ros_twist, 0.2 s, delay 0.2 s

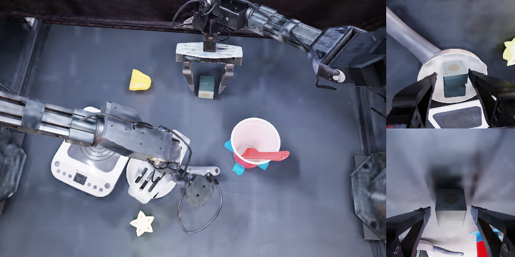R 243 -34 22, -42 -1 -91, 0 -100 1, 60. L 12 60 32, 4 8 -100, -87 49 1, 51. Camera -173 -16 761, 38 1 -92, 6 -100 2

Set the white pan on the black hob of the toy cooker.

right_twist: {linear: {x: 0.015, y: -0.001, z: 0.099}, angular: {x: 0.00, y: 0.00, z: 0.00}}
right_gripper: {position: 0.060}
left_twist: {linear: {x: 0.004, y: -0.030, z: 0.092}, angular: {x: -0.25, y: 0.04, z: 0.41}}
left_gripper: {position: 0.052}
